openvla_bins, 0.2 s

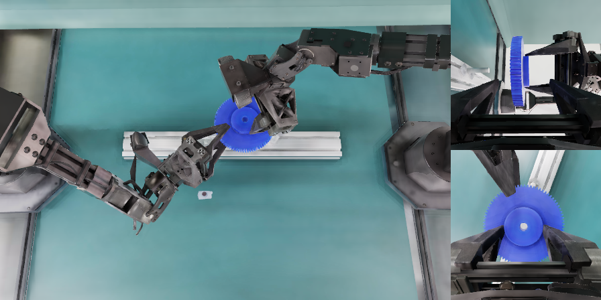R 44 -65 832, -41 46 79, -35 -88 33, 55. L -4 -27 834, 70 -67 24, 1 -33 -94, 73. Camera 943, 0 -33 -94

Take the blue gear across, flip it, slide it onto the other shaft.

128 128 128 128 127 128 142 128 128 128 128 128 128 253
